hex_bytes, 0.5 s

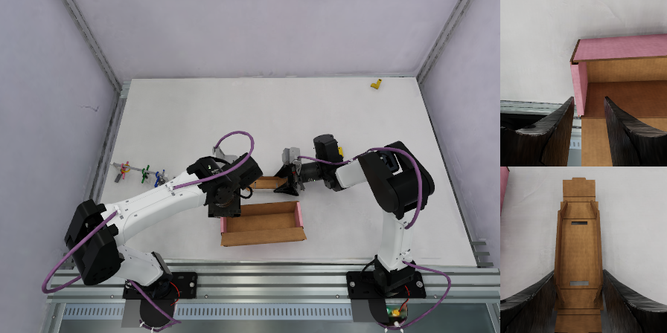R 48 928 471, -95 30 0, -1 -1 100, 45. L -98 833 337, -5 95 32, 100 4 1, 30. Camera 946, -3 87 50, 100 4 0

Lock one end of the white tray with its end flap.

81C80C7FE80F8267D39A0AC08F777E42676BD9675B
